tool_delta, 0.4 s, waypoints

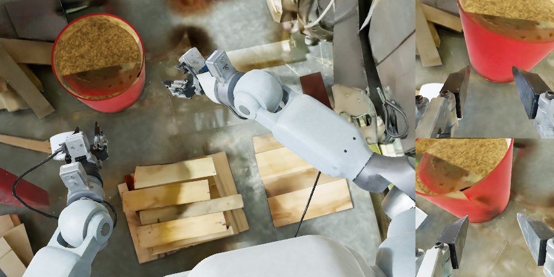R -90 1226 418, -65 67 37, 63 20 75, 53. L -284 1228 287, -16 59 79, 96 -9 26, 44. Camera 1440, 0 98 21, 100 0 0

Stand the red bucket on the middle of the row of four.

R622534610477514510498 L599452608534501469506
